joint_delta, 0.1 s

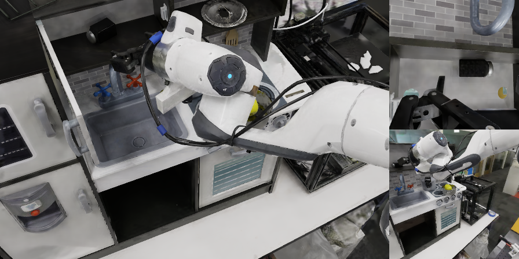R joints 22 17 -1 -93 -43 174 43, 767 340 772, 87 26 -41, -29 96 -1, 88. Camera 58 501 1399, 55 -25 -80, -41 -91 0

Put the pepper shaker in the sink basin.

R495540505552506514492500
